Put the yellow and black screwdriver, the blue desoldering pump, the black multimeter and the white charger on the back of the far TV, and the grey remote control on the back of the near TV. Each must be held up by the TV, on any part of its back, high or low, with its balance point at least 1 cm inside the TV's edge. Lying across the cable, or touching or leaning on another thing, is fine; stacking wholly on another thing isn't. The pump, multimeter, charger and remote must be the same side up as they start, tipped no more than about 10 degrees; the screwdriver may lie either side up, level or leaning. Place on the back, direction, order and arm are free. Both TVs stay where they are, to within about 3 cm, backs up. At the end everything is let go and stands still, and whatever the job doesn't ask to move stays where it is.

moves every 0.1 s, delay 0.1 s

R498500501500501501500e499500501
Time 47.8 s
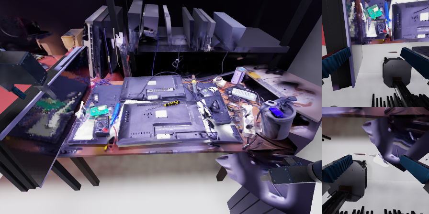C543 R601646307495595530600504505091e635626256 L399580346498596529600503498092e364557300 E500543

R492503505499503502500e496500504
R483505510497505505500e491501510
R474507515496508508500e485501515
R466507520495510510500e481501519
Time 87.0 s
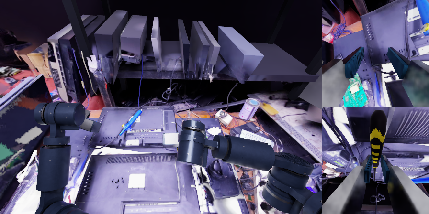C543 R520654350498591541400501494016e586598296 L412642367495582556596520478043e429621271 E500543

L444511439497490504500e498518469
L447511436497490504500e499516468
L452510435497491504500e499514468
L456509434497491503500e499512469
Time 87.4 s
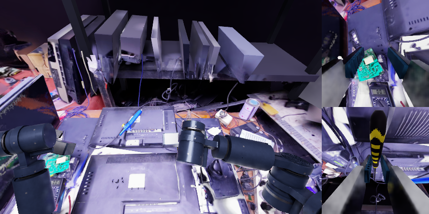C543 R520654350498591541400501494016e586598296 L389645341483583553596525491043e429628258 E500543

L462508437497491502500e499510472
L467507439496492502500e499508474
L473505446496493502500e499506478
L478503452497493502500e500504480
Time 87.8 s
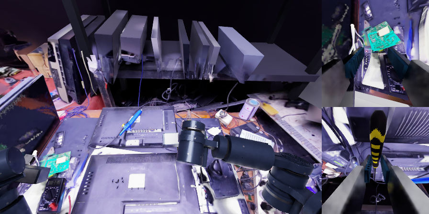C543 R520654350498591541400501494016e586598296 L374648315474585546596529501043e428632247 E500543

L483502461498495501500e500503483
L488502471498496501500e500502488
L493502484e501501493
L497501493e500500497
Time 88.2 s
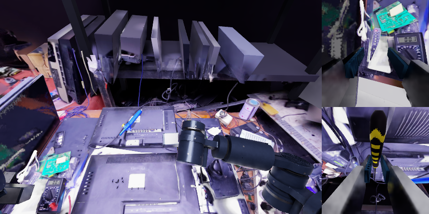C543 R520654350498591541400501494016e586598296 L368649301470586542595530507043e428634241 E500543

L499500498
hold
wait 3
L498506501
L497511503
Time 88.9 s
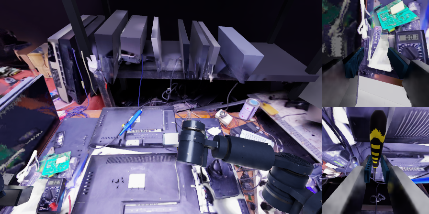C543 R520654350498591541400501494016e586598296 L367650300469586541595531507043e428634240 E500543

L496513504e487506484
L496513504500501500500e482507482
L496512503
L496512504
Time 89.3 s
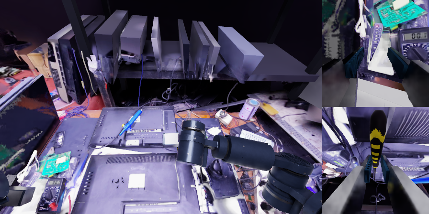C543 R520654350498591541400501494016e586598296 L365655302469586541595531506043e424636234 E500543

L496512504
L496513504500501500500e485504487
L496513504e482505486
L496512503
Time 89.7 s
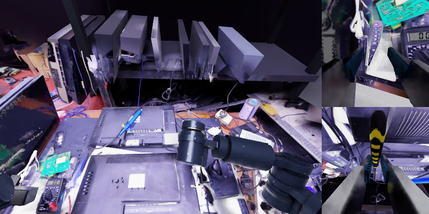C543 R520654350498591541400501494016e586598296 L364660303470586542595531506043e422636230 E500543

L496511505
L495512505
L495512505e489502494
L496512505e488502494
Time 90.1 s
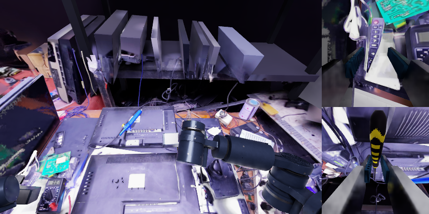C543 R520654350498591541400501494016e586598296 L362665306470586542595531505043e419637227 E500543

L497508504
L497506503
L497506503
L498504501500500500490
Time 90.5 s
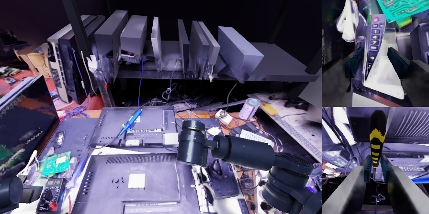C543 R520654350498591541400501494016e586598296 L361669308470586542595531505043e417638225 E500543

L500501500500500500490
L500500500500500500481
L500500500500500500481
L499500499500500500482
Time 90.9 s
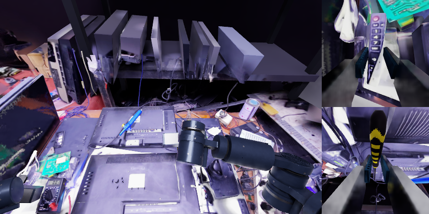C543 R520654350498591541400501494016e586598296 L361669308470586542595531505027e416638225 E500543

L499500500500500500490
L500500500500500500490
L500498499500499500490
L499497499500498500490
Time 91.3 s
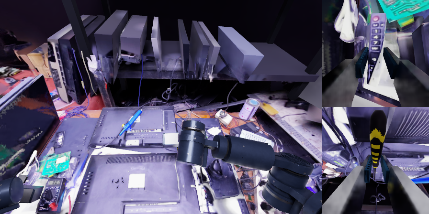C543 R520654350498591541400501494016e586598296 L361669308470586542595531505027e416638225 E500543

L497496498500492500490e498500505
L496495497500487500490e501500508
L498491498500493500490
L500487500
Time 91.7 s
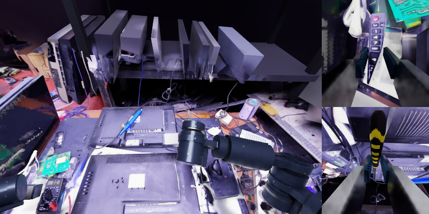C543 R520654350498591541400501494016e586598296 L360667306465586538594531516027e417638227 E500543

L500486500
L499486500
L499486501500499500490
L500488501
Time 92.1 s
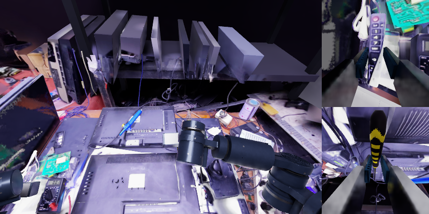C543 R520654350498591541400501494016e586598296 L360662306466586537594530517027e416638231 E500543

L503488501
L505488500e495500507
L506487501e495500508
L505487501
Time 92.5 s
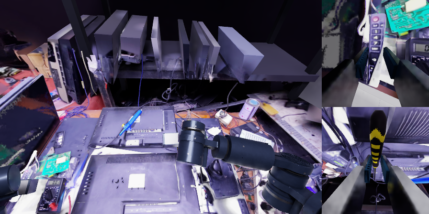C543 R520654350498591541400501494016e586598296 L361657306465586537594530517027e415638235 E500543

L504491501
L504491500
L505489500
L506487501
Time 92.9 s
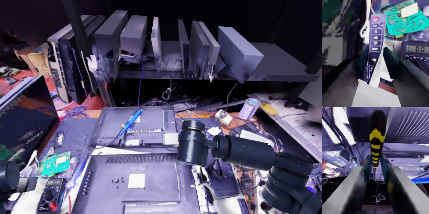C543 R520654350498591541400501494016e586598296 L363653306465586537594530518027e414637239 E500543

L506487501
L504491501
L501497501
hold
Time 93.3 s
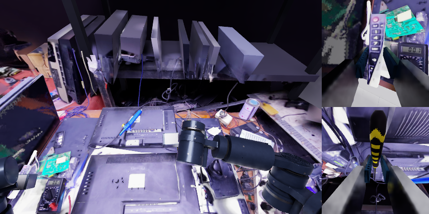C543 R520654350498591541400501494016e586598296 L365649307465586537594530518027e414636243 E500543

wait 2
L507498506501503500490e500500501
L528495523502511499490e498499504
L556491540504521497490e495498509
L580489545504529496490e494497511
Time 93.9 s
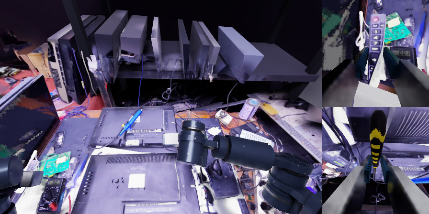C543 R520654350498591541400501494016e586598296 L374647313471585543595529507027e414636245 E500543

L598491538502534496490e494496513
L607494523499536498490e495495514
L603500505497535499490e496495513
L588506490496531500490e496496510
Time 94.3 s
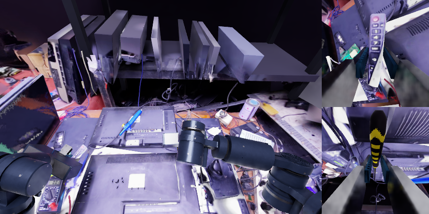C543 R520654350498591541400501494016e586598296 L416644327500586552588524460027e412634250 E500543

L566509483495524502490e497497507
L537506487496514502490e499498505
L514502495499506500490e499499502
L502500499
